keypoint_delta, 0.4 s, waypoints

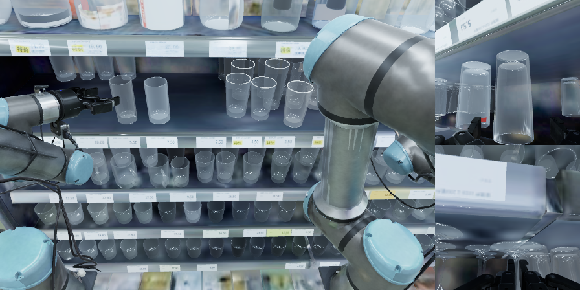R 498 508 831, -17 42 89, -98 0 -19, 9. L -312 443 780, 53 26 81, -84 0 55, 87. Camera 557, 1 62 78, 100 -2 0

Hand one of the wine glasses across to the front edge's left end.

R465501417401500469425500457 L503501496503499501507500491
